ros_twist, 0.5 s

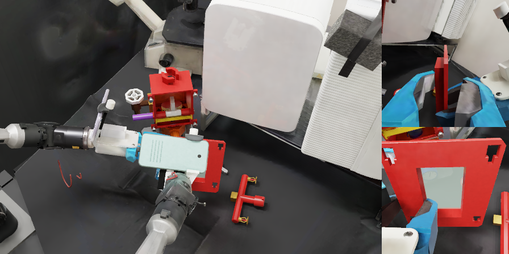R 333 -94 132, 62 39 -68, 47 -88 -7, 38. L 350 -74 186, 50 -86 -8, -79 -49 38, 40. Camera -191 -482 1119, 53 34 -78, 54 -84 0

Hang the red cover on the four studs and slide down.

right_twist: {linear: {x: 0.000, y: 0.000, z: 0.000}, angular: {x: 0.00, y: 0.00, z: 0.00}}
right_gripper: {position: 0.000}
left_twist: {linear: {x: 0.006, y: -0.009, z: -0.001}, angular: {x: 0.00, y: 0.01, z: -0.01}}
left_gripper: {position: 0.000}
